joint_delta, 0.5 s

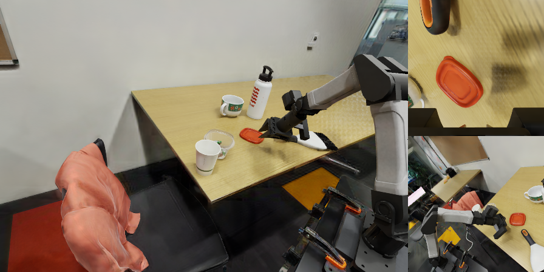R joints -37 127 78 -10 -5 102, 447 -266 76, 46 -24 -85, -56 67 -49, 28. Camera 173 519 534, 49 -68 -55, -74 -65 14

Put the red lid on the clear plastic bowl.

R482567559498446533501
